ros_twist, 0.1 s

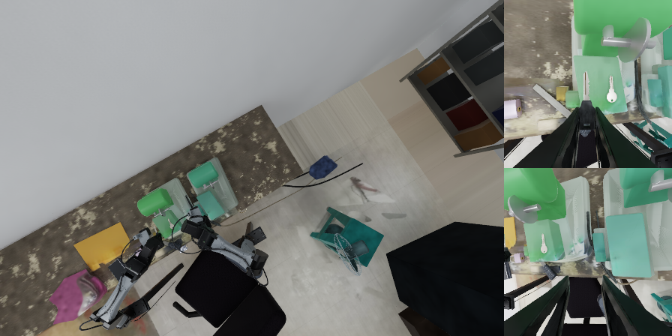R 255 -237 213, 39 22 -89, -4 -96 -26, 46. L 296 -2 175, 44 -15 -89, -2 -99 16, 23. Camera 209 -545 1419, 12 -7 -99, -51 -86 0

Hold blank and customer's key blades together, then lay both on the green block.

right_twist: {linear: {x: 0.000, y: 0.000, z: 0.000}, angular: {x: 0.00, y: 0.00, z: 0.00}}
right_gripper: {position: 0.046}
left_twist: {linear: {x: 0.005, y: -0.057, z: -0.023}, angular: {x: 0.23, y: 0.01, z: 0.01}}
left_gripper: {position: 0.000}
